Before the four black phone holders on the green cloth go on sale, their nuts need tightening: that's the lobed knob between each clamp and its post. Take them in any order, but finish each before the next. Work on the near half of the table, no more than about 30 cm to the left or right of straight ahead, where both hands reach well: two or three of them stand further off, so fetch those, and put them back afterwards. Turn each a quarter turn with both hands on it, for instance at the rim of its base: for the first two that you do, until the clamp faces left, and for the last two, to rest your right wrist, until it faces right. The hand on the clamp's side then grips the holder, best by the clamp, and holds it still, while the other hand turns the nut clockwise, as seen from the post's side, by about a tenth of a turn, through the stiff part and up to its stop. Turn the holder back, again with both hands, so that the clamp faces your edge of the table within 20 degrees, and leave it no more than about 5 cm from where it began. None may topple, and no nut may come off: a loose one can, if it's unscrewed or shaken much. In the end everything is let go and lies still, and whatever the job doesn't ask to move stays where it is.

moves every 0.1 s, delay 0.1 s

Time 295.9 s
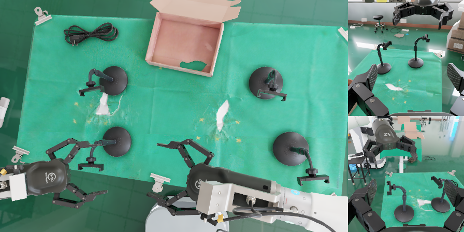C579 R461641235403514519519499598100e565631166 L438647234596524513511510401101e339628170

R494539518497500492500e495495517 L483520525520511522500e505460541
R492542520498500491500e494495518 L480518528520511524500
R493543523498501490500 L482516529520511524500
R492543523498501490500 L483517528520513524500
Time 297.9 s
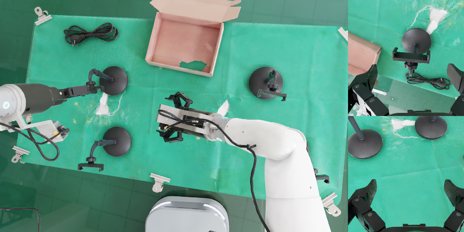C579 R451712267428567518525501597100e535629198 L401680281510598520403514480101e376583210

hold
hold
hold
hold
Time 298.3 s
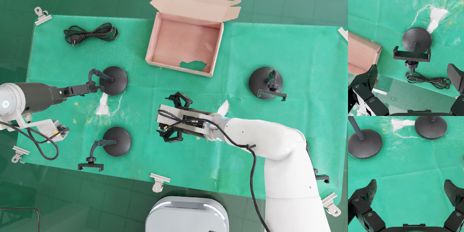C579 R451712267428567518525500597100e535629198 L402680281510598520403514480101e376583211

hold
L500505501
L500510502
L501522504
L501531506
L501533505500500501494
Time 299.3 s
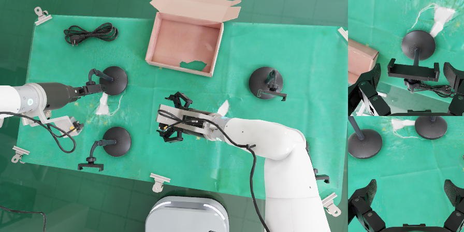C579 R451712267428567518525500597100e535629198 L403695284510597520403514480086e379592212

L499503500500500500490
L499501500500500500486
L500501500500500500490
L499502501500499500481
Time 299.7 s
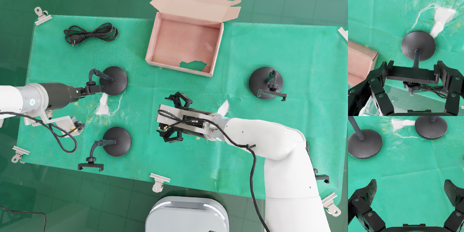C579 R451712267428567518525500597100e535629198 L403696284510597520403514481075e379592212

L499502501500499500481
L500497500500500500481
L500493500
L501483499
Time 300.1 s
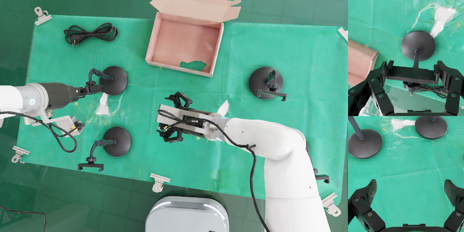C579 R451712267428567518525500597100e535629198 L402696284509598519403513480075e379591212

L504472500
L520477490501502500490e491480495
L535486478501504500490e485484493
L542494469500505499490
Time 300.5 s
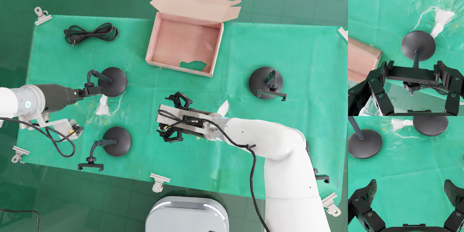C579 R451712267428567518525500597100e535629198 L411689278510598519403513482075e377586211

L540496471501505500490
L541497470501505500490
L542497470501505500490
L540497473502506500490
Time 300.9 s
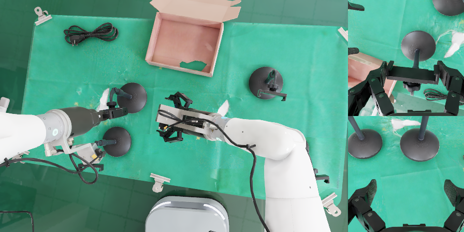C579 R451712267428567518525500597100e535629198 L425689265511598518402514486075e375584210

L539497475502506500490
L531497481501504500490
L525497485501504500490
L517497491
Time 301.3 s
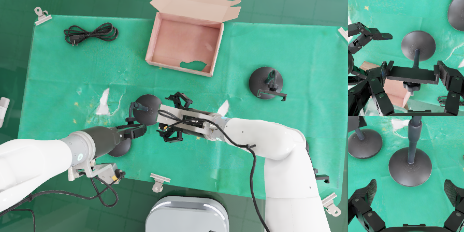C579 R451712267428567518525500597100e535629198 L439689255512598518401514492075e379583211

Re503496501 L512497496
Re503496501 L506497501
R502498501 L503498502
R502500501 L501498502
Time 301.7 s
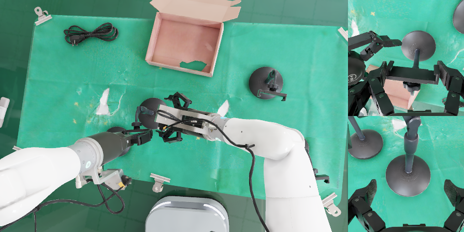C579 R451711267428567518525500597100e535628198 L442688252512598518401514493075e381582212

L501498502e501494499
L501498503
L502497503
L502498501
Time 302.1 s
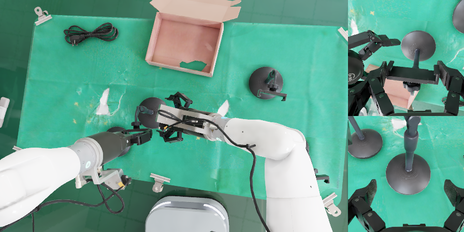C579 R451712267428567518525501597100e535628198 L442688253512598518401513493075e381581212

hold
hold
hold
hold
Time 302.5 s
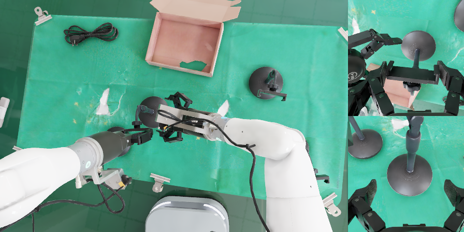C579 R451712267428567518525500597100e535628198 L443688253513597519401514494075e381581212

hold
hold
hold
hold
R496497501500501500460
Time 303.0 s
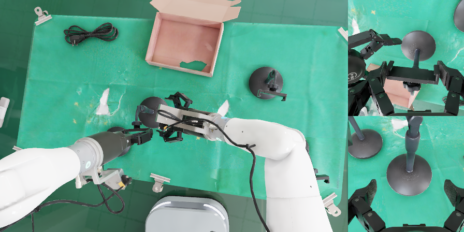C579 R451712267428567518525500597100e535628198 L443688253512597519401514494075e381580211

R493495502500501500460
R484496503500501500460
R476497506500502500475
R471503505501501500479
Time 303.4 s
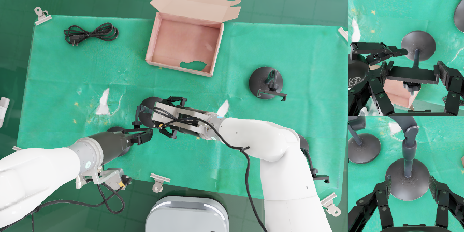C579 R446710270428566520528501596051e534628199 L443688253512597519401514494075e381580211

R475513504500500500487
R483514501499499500479
R486508499499499501484
R491501499500500501479
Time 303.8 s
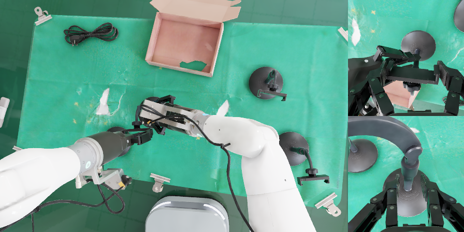C579 R440714271428567520528500596026e529629200 L443688253512597519401514494075e381580211

R494500499500500500486
R499501499500500500489
R501503499500500500494
R500504498500500500494 L498502499500503500490
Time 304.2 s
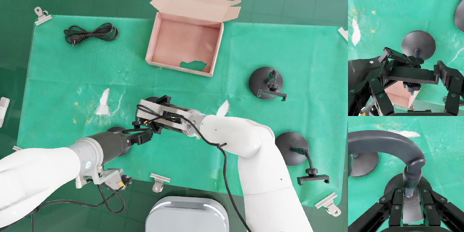C579 R438713271428566521528500596016e528630200 L443688253512597518401514494075e381581211

R501505498500500500494 L496504498500505500490
R501506495500500500504 L493505495500510500490
R500507494 L489506494500516500490
R500508491500501501500 L485506493499521500490
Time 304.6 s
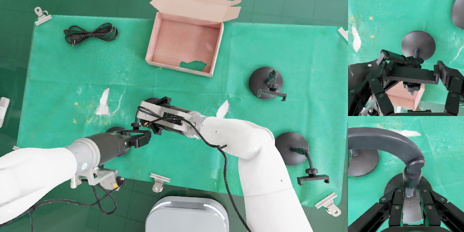C579 R438715270428566521528500596016e530631199 L440690251514598517401513510075e377582210

R499508489e515507489 L482507492499524499490
R500509486500502501500e517507487 L481508491499525499490
R500508486 L481507492499526499490
R500509484500501502500 L481508493499526499490
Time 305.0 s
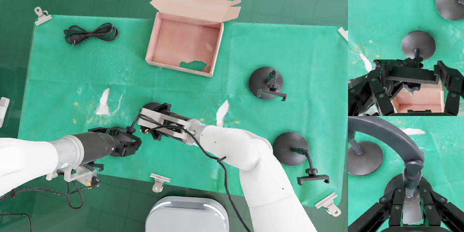C579 R437718266427565523530500595016e534634195 L434692248519598511411512544075e370586209

R499509484501501502500 L482508494499526499490
R499506482500502502500 L483505494498527500490
R500503482 L485502494498527500490
R501502481500501501500 L488501494499526500490
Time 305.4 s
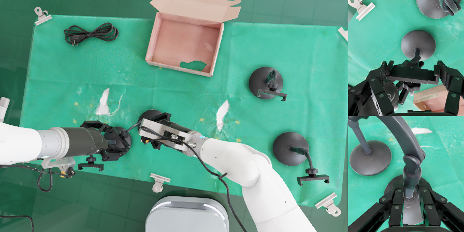C579 R435719259426562524532501595016e539638189 L427694246522598501438513577075e368589208

R500502480501502501500 L489501494499527500490
R500503480 L491502494499527500490e520494508
R501503480500501501500 L493502494499525500490e524493508
R501501484 L496499497499520501490
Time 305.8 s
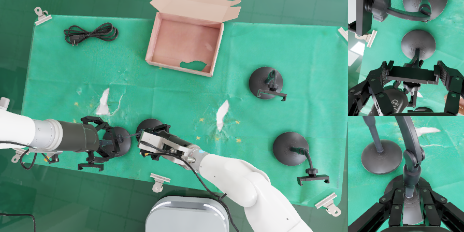C579 R434720250425561526533501594016e545640182 L421694244521597492479513597075e375589211

R501501487500501501500 L497500496499516501490
R501502490 L499501496500511501490
R501503493 L499501497499507500490
R501504496500500500524 L499503498499504500490
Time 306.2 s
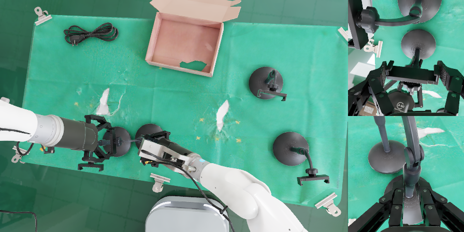C579 R434719247424560527534501594016e548641178 L421694243518598488496513599075e381588212

R502506497500501500524 L500505497e502497500
R501501499502499500531 L500505497e500495500
R499495500505497500519 L502503499
R498486501511494502511 L502503499
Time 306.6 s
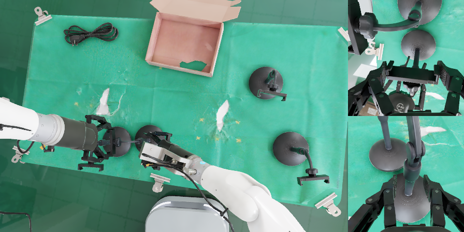C579 R434720246424559528533498594046e548642177 L420695243518598487496514599075e382588213

R497480501517491502500 L501503499
R497475500521491503500 L501503499
R496470500525489503500 L501503498
R497470498524489503500 L501503498
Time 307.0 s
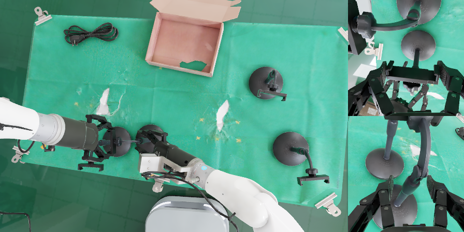C579 R432708248418547533517465592053e550645170 L420696243518598488496513599075e382587213

R496469496524489502500 L500503498
R494470494524490502500 L500503498e500495500
R492471492524489502500 L500502498e500494499
R492477491519491502500
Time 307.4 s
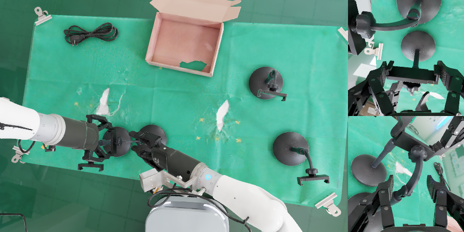C579 R431697247413535534504435576053e550649164 L420696243518597487496514599075e383587213

R493481492514493503500 L500501498
R494487494509495502500 L500501498
R495491497505497502500 L500502499
R497494498503499501500 L500501499
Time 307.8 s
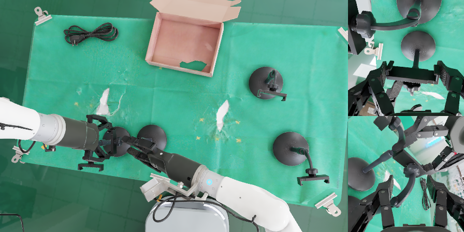C579 R429690244409526531498421561053e547652162 L421696243518598487496513599075e383586213

R498497499 L500501498
L500501498
L499501499
L499501499
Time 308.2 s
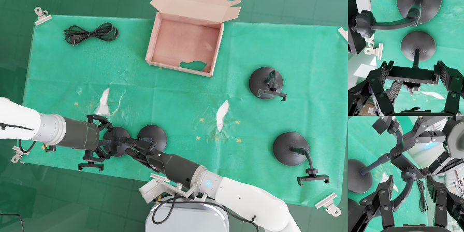C579 R429689244409526531499420561053e547652161 L421696243518598487496513599075e383586213

L499501498
L499501499
hold
hold
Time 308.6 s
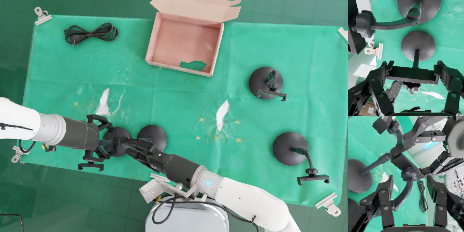C579 R429689244409526532499421561053e547652161 L421696243518598487496513599075e383586213

hold
hold
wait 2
R497502502500500500490
R494504503500500500490
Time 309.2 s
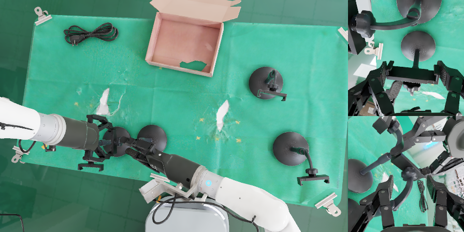C579 R429690244409526532499421561051e546653162 L421696243518597487496514599075e383586213

R489505505500500500493
R485506505
R487503504501500500492
R490501502501500500492
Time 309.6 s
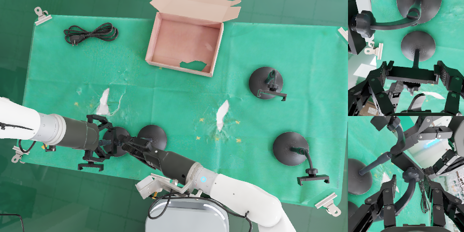C579 R425692246409526532499421561043e544654163 L421696243518597487496514599075e383586213

R495500501500500500480
R497500499500500501484
R498499500500500500480
R498500499499500500482
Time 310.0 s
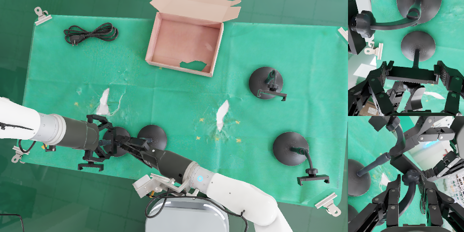C579 R424692247409526533499421561030e543654164 L421696243518598487496514599075e383586213

R498500499498499500483 Le500495499
R499500499495499500483 Le500495499
R499500499487500500490
R499500499481500500490
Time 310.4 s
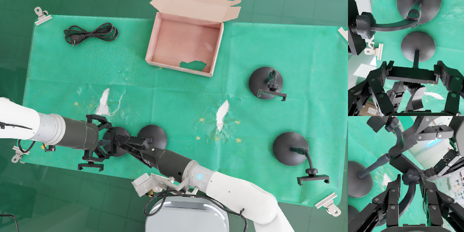C579 R423693247409529530500427569030e543652168 L420696243518598487496514599075e383585213

R499499498480499499490
R499498498478498499490
R499497497477498499490
R497496496476498499486
